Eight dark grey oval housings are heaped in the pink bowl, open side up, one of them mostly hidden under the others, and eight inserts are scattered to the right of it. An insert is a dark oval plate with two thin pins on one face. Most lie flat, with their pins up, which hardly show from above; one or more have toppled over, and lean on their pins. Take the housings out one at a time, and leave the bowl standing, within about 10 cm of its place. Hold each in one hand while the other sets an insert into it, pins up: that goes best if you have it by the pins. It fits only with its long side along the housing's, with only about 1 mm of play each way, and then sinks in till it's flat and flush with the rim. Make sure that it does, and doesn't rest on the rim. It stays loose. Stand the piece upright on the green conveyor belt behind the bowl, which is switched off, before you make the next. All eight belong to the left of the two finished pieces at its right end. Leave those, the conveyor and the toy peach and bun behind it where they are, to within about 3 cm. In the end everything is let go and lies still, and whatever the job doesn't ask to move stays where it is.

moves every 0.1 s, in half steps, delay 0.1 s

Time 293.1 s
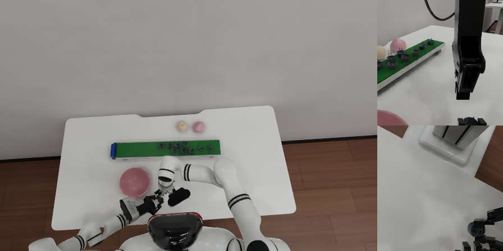C566 R468802296486599491417484447009e531706299 L462812293569554548557500418023e382724233

R601484492502498496500 L507464611498474502500
R614492527502496494500 L507472619498464504500
R620498552505500492500 L513484619498458502500
R618498552507500493500 L512492621500454498500
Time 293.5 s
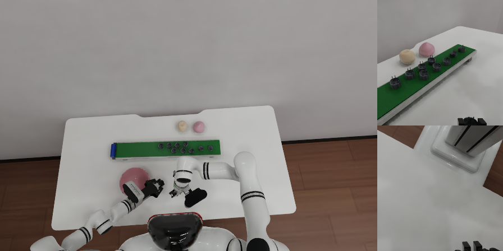C566 R489800299490599493417487445009e548703302 L462806317555556562574501433023e390730233

R618500550507500491500 L512500621500456496500
R618500552507500489500 L513504619502458494500
R618498552507500489500 L513504619502470496500
R618498550505500490500 L517506618502482496500
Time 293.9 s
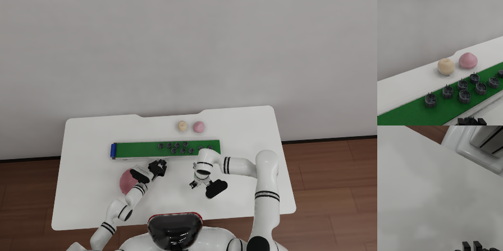C566 R512800310497600498417496444009e563699301 L463806342536554576590501456023e408742234

R601500542504500494500 L511520583502492498500
R584500535 L511538541
R545500518 L503536512
R516500505 L502520504
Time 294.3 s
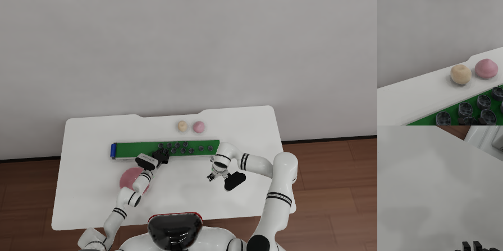C566 R529799317500600500417500444009e573696299 L464812353534553578592501460023e416744244

R496500498 L506508500500500498514
R496500498 L506504498498500498510
R496500498 L506500498500500500506
R496500498 L504500498
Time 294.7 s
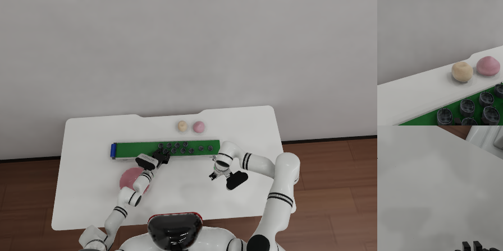C566 R529799317500600500417500444009e574696299 L464813353534553578592500460032e417744245

hold
hold
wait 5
L495476490
L490454479
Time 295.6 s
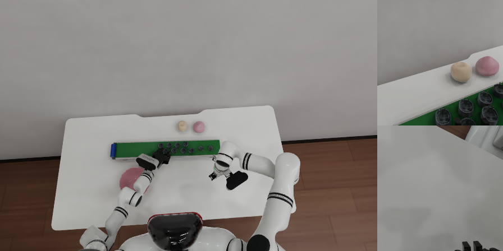C566 R529799317499600500417500444009e574696299 L465811352534553578592500460032e416744243

L481424466492500503500
L476410452479500508500
L478404454463500517500
L477416458446502526500e456452623
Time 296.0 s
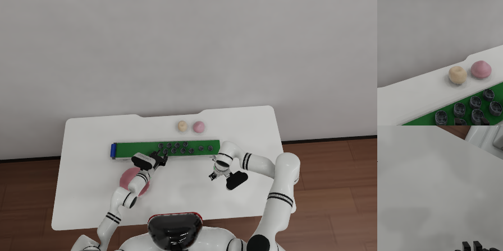C566 R529799317499600500417499444009e574696299 L461796344530566569592499461032e411741244

L483420463448504526500e468436654
L482416469458506525500
L491450485479504514500
L498484498496502506500
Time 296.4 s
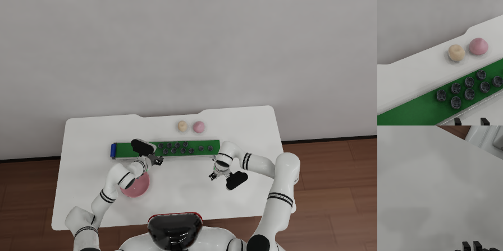C566 R529799317499600500417499444009e574696299 L458783338521586546591500459032e407733262

hold
hold
hold
hold
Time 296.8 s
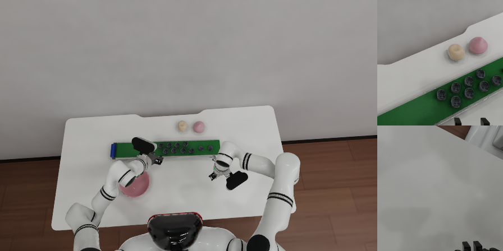C566 R529799317499600500417499444009e574696299 L458783338520586546591500459032e407732265

hold
hold
hold
hold
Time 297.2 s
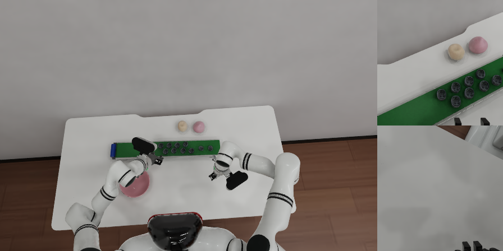C566 R529799317499600500417499444009e574696299 L458783338520586546591500459032e407732265

hold
hold
hold
hold
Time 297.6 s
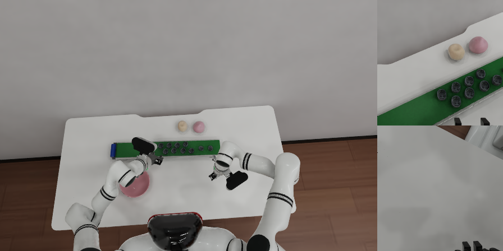C566 R529799317499600500417499444009e574696299 L458783338520586546591500459032e407732265

hold
hold
hold
hold
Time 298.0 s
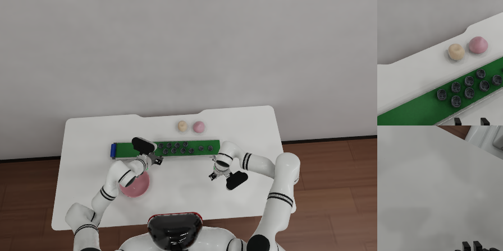C566 R529799317499600500417499444009e574696299 L458783338520586546591500459032e407732265

done
